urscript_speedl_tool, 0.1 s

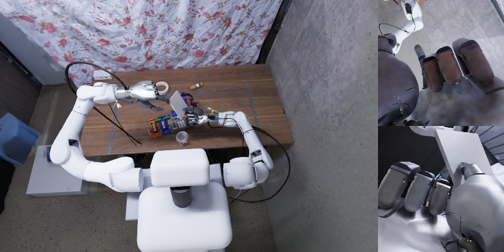R -50 980 625, -69 -71 -12, 70 -70 16, 7, tips -40 -147 232, -40 -163 235, -20 -140 138, -1 -142 133, 16 -149 128. L -129 820 551, 54 82 20, 74 -58 34, 33, tips -86 140 213, -85 186 218, -43 152 124, -25 150 119, -8 162 112. Camera 1305, -1 88 47, 100 1 0

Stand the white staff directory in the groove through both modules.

speedl(in_tool([0.067, 0.074, 0.089, -0.11, 0.47, 0.09]), a=5) # right
rq_move(255) # right
set_thumb([0.000, 0.000, 0.000]) # right
set_index([0.000, 0.000, 0.000]) # right
set_middle([0.000, 0.000, 0.000]) # right
set_ring([0.000, 0.000, 0.000]) # right
set_little([0.000, 0.000, 0.000]) # right
speedl(in_tool([-0.037, 0.103, -0.082, 0.21, -0.64, -0.10]), a=5) # left
rq_move(160) # left
set_thumb([0.000, 0.000, 0.000]) # left
set_index([0.000, 0.000, 0.000]) # left
set_middle([0.000, 0.000, 0.000]) # left
set_ring([0.000, 0.000, 0.000]) # left
set_little([0.000, 0.000, 0.000]) # left
